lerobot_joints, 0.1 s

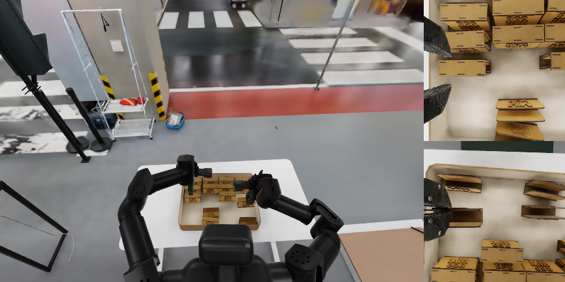R joints -57 -50 62 -123 22 64 92, 427 -181 184, 5 15 -99, 100 2 6, 3. L joints -104 25 -115 -85 34 49 -58, 531 145 160, 1 1 -100, -100 5 -1, 42. Camera -98 42 1249, 69 -3 -72, -5 -100 -1
{"right_j1.pos": -57.1, "right_j2.pos": -50.1, "right_j3.pos": 61.9, "right_j4.pos": -122.9, "right_j5.pos": 22.4, "right_j6.pos": 63.7, "right_j7.pos": 91.9, "right_grip.pos": 3, "left_j1.pos": -103.9, "left_j2.pos": 25.5, "left_j3.pos": -115.2, "left_j4.pos": -85.4, "left_j5.pos": 34.5, "left_j6.pos": 48.6, "left_j7.pos": -58.0, "left_grip.pos": 45}

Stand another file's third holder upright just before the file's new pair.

{"right_j1.pos": -58.0, "right_j2.pos": -50.5, "right_j3.pos": 62.9, "right_j4.pos": -122.9, "right_j5.pos": 21.3, "right_j6.pos": 63.9, "right_j7.pos": 91.4, "right_grip.pos": 0, "left_j1.pos": -102.8, "left_j2.pos": 25.9, "left_j3.pos": -113.8, "left_j4.pos": -85.6, "left_j5.pos": 32.7, "left_j6.pos": 49.3, "left_j7.pos": -59.2, "left_grip.pos": 45}
